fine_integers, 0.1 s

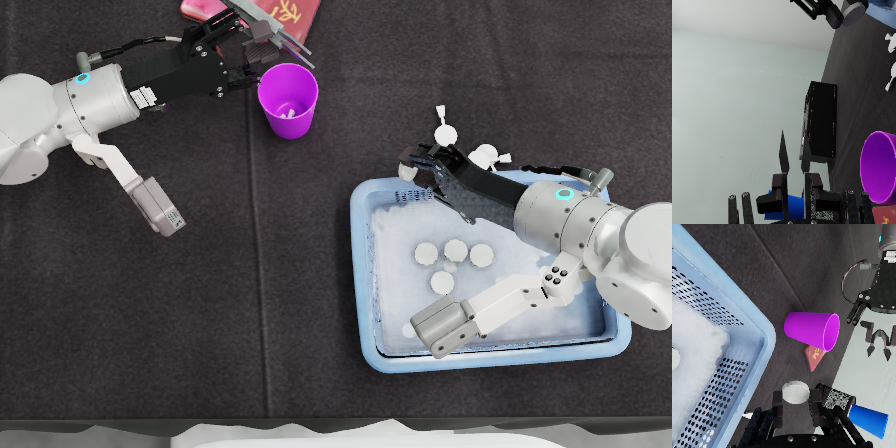R 376 -87 120, 50 61 -62, 39 48 79, 25. L 493 65 150, 36 -93 7, -12 -12 -98, 27. Camera 132 8 846, 25 -2 -97, 0 -100 2
37571,-8676,11980,8664,24385,11894,2482,49320,6516,14989,-5307,19780,-21816,2662

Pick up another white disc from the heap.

35731,-10373,10984,7944,25278,11020,1884,49306,6498,14997,-5291,19762,-21820,2503
